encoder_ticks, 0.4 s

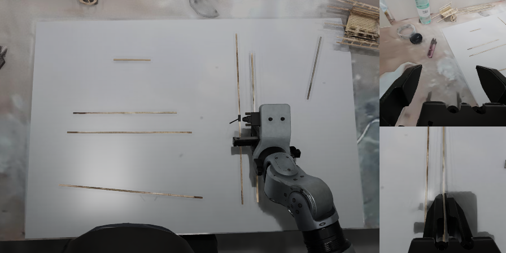R joints -11 -46 5 -20 69 52 -26, 266 -212 17, 61 4 -79, 5 -100 -2, 2. L joints 14 38 75 -51 -14 77 -84, 156 281 181, 77 -30 -57, -34 -94 3, 82. Camera 143 13 848, 14 -12 -98, 2 -99 12
1920,1520,2110,1821,2837,2645,1750,2,2207,2477,2906,1467,1886,2925,1087,82

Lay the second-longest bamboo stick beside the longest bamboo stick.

1927,1517,2114,1820,2829,2643,1756,0,2207,2477,2906,1467,1886,2925,1087,82
